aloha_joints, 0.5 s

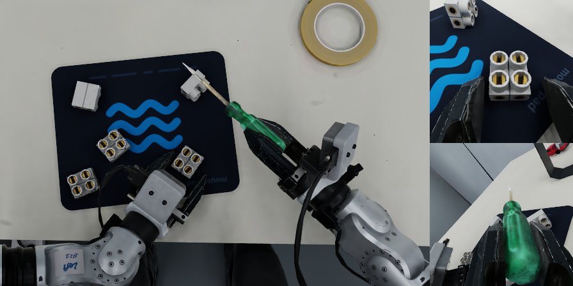R joints 4 -58 27 -29 77 -8 14, 244 -75 115, 70 72 -5, 55 -58 -61, 23. L joints -34 56 -87 -32 -46 -2 50, 204 17 14, 72 -52 -46, -59 -81 -1, 51. Camera 143 4 728, 14 -4 -99, -1 -100 4
[-0.589, 0.975, -1.520, -0.552, -0.796, -0.040, 0.867, 0.64, 0.070, -1.020, 0.474, -0.510, 1.351, -0.143, 0.236, 0.29]

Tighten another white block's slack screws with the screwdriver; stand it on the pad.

[-0.596, 0.974, -1.510, -0.533, -0.805, -0.051, 0.854, 0.65, 0.070, -1.020, 0.474, -0.510, 1.351, -0.143, 0.236, 0.00]
